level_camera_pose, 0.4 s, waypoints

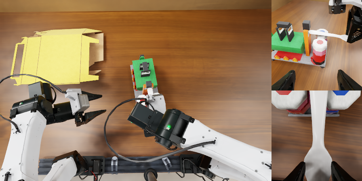R 75 661 93, 0 97 24, 99 -4 14, 33. L -119 595 144, 91 31 28, 30 -1 -95, 52. Camera 791, 0 95 31, 100 0 0
R519665273500597524599496514033 L470649286591531528530499405052

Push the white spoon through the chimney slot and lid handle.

R517663276498596528599498513020 L470649286591531528530499405051
